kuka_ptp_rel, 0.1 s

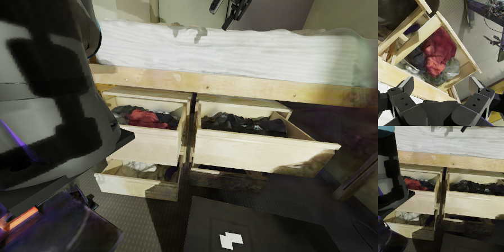R joints -223 -87 101 -78 -70 64, 433 -105 -55, -6 53 -84, -92 29 26, 85. Camera -62 -218 -172, 82 31 -48, 39 -92 7

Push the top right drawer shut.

PTP_REL {A1 -2.21, A2 3.09, A3 0.54, A4 -0.80, A5 2.18, A6 5.57}
